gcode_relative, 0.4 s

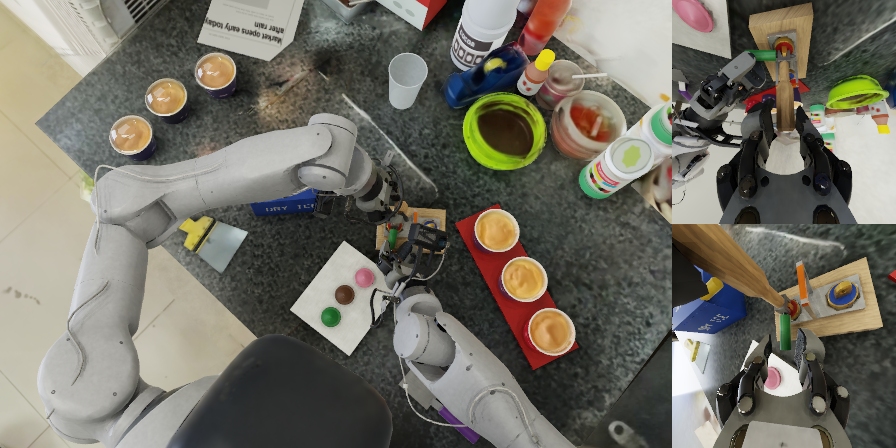R 457 34 57, 56 58 -59, 36 -81 -46, 33. L 500 64 152, 19 -48 -85, 92 38 -1, 26. Camera 182 -13 1174, 22 15 -97, 56 -83 0

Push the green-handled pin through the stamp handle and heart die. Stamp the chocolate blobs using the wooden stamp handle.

T1 G91 G1 X-19.3 Y-29.5 Z22.5 A-0.7 B-1.5 C2.2 S34.3
T2 G91 G1 X-0.4 Y0.0 Z6.6 A0.1 B0.1 C0.0 S0.0
